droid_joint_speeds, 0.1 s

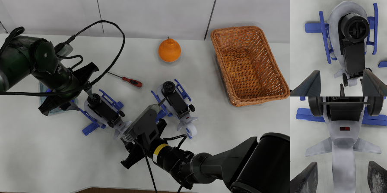R joints 55 120 -41 3 -40 0, 268 63 65, 48 65 -59, 81 -59 0, 43. L joints -17 93 -66 -9 59 -57, 311 185 183, 9 -20 -98, 71 -67 20, 41. Camera 16 0 761, 48 4 -88, 7 -100 0

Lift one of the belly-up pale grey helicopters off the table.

[0.01, 0.05, -0.05, 0.01, 0.00, 0.00, 0.57, 0.00, 0.00, 0.00, 0.00, 0.00, 0.00, 0.58]
